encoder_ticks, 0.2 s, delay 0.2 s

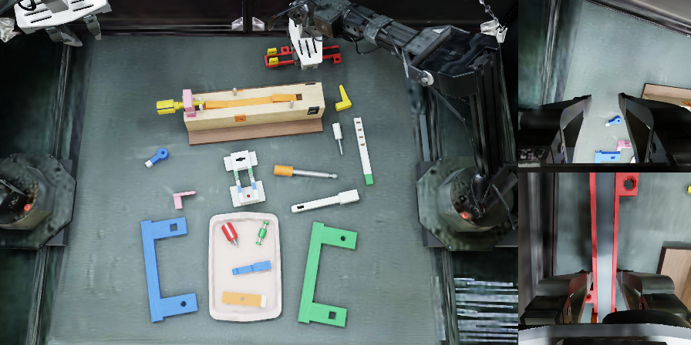R joints -47 36 -10 1 63 124, 357 -118 19, 1 1 -100, -99 -17 -1, 26. L joints 58 -9 14 0 79 -48, 274 298 228, 9 -5 -99, 27 -96 8, 29. Camera -180 -17 993, 25 -1 -97, 1 -100 1
1517,2462,1931,2059,2763,3461,26,2714,1944,2207,2052,2949,1501,29

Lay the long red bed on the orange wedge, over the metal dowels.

1558,2415,1876,2059,2863,3511,0,2714,1944,2207,2052,2949,1501,30
